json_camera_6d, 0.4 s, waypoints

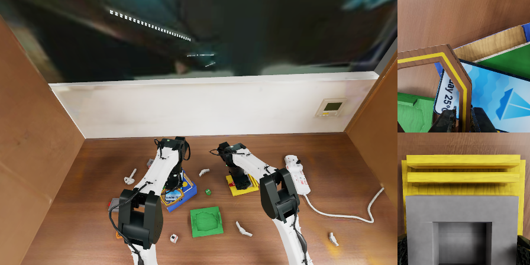R 209 233 938, 36 59 73, 23 70 -68, 78. L -118 231 802, -17 73 66, -25 -68 69, 8. Camera 882, -3 -69 -72
{"right": {"position": [0.209, 0.233, 0.938], "rotation": [0.903, -0.414, -0.113, 0.234, 0.696, -0.679], "gripper": 0.078}, "left": {"position": [-0.118, 0.231, 0.802], "rotation": [-0.953, 0.046, -0.299, -0.248, -0.682, 0.688], "gripper": 0.008}}

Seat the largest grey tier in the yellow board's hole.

{"right": {"position": [0.210, 0.236, 0.940], "rotation": [0.903, -0.415, -0.111, 0.235, 0.694, -0.681], "gripper": 0.066}, "left": {"position": [-0.118, 0.231, 0.802], "rotation": [-0.954, 0.046, -0.298, -0.247, -0.683, 0.687], "gripper": 0.000}}
